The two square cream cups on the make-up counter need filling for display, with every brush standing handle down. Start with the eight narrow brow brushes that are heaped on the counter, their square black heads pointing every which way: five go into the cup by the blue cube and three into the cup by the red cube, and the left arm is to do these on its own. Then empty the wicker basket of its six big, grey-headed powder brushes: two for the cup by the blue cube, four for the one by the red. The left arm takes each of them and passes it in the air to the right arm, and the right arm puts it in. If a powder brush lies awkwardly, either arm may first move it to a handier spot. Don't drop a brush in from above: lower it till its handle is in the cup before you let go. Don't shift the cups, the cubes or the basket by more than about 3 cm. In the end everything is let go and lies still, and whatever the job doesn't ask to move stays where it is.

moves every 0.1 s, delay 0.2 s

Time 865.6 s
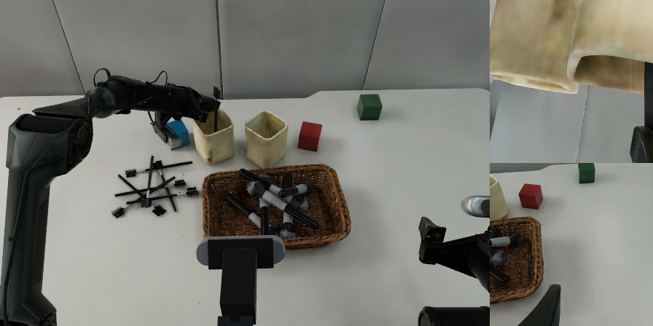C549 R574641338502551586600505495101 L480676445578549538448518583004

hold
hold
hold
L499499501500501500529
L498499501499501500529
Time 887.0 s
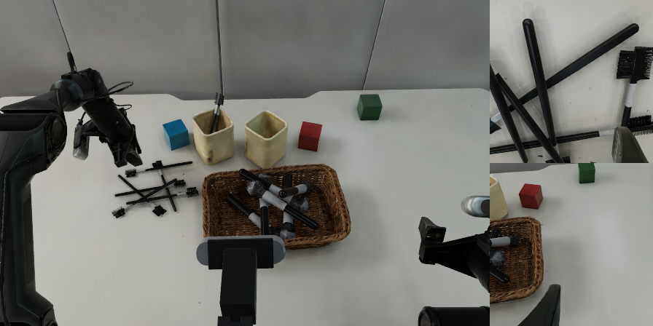C549 R574641338502551586600505495101 L433698424526597502484502599027

L508525501
L506518501
L505512501
L504507501
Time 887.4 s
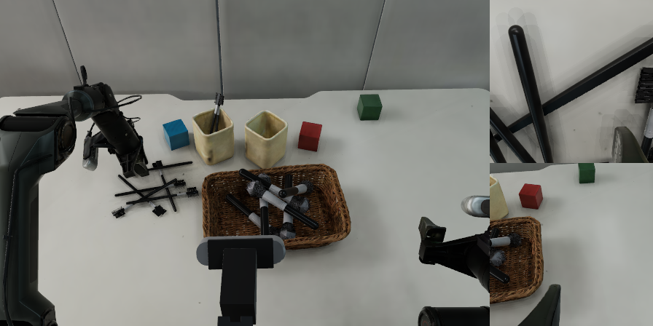C549 R574641338502551586600505495101 L436707424525597501484503599027

L503505501
L503505501
L503505501
L503505501
L503505501
L504505501
L503505501
L503505501500499499474
L503505501500500499474
L502504501500500499488
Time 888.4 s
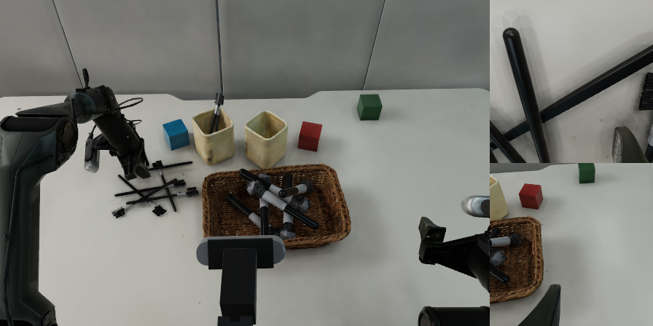C549 R574641338502551586600505495101 L436708424525597502484502599020

L501505501
L501504501
L500504500
L500500500
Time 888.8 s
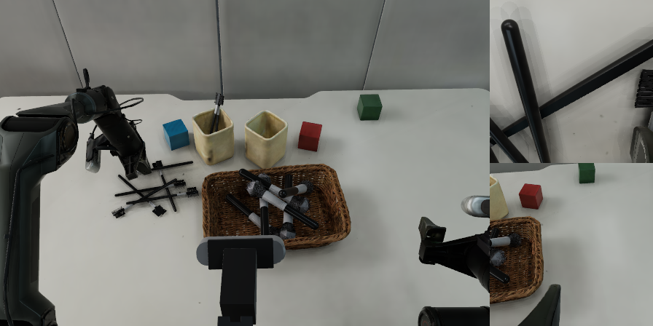C549 R574641338502551586600505495101 L437708424525597502484502599005

L500495500
L500487500
L500480500
L500467499
L500454500
L500448501
L499449501
L498463499
L498475498
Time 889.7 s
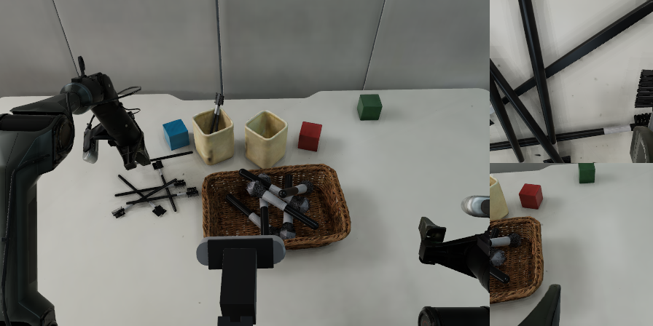C549 R574641338502551586600505495101 L437699425526596502483503598005

L498484498
L498486499
L498486499
L498486499
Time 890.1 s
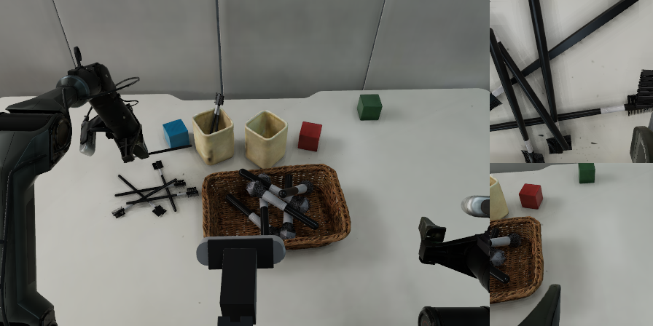C549 R574641338502551586600505495101 L437694425526596502483503599005

L498488500
L499492501
L499496500
hold
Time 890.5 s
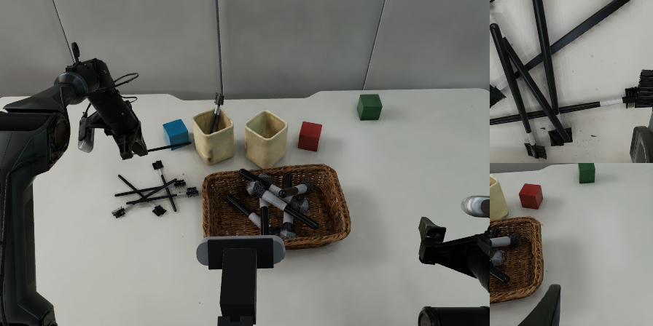C549 R574641338502551586600505495101 L437691425526597502484502599005

hold
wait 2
L503498499502502502497
L507495498503505505497
L514491497506510508497
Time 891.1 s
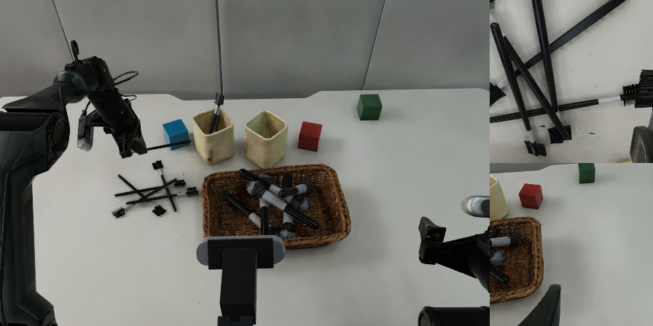C549 R574641338502551586600505495101 L437691425526597502484502599005

L520489496509513511497
L523486496511515513497
L525484497512517514497
L525483498513517515497
